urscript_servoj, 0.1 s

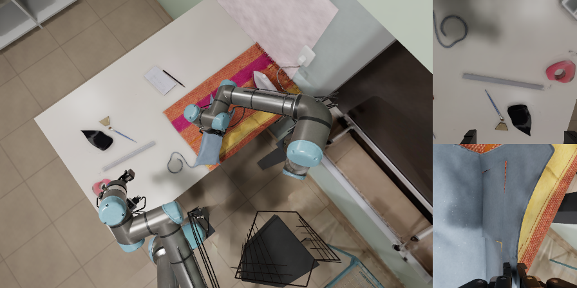R joints 120 -77 103 -89 -93 -94, 303 -57 123, -37 -27 -89, -73 -50 46, 9. L joints 73 -126 112 -103 -81 -16, 376 435 408, 47 2 -88, -2 100 1, 88. Camera 92 158 1456, 14 -12 -98, -63 -78 1
servoj([2.0891, -1.3405, 1.7914, -1.5510, -1.6165, -1.6406]) # right
rq_move(229) # right
servoj([1.2768, -2.1917, 1.9613, -1.8017, -1.4221, -0.2726]) # left
rq_move(0) # left

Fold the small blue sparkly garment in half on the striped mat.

servoj([2.0982, -1.2542, 1.6929, -1.4783, -1.6233, -1.6265]) # right
rq_move(254) # right
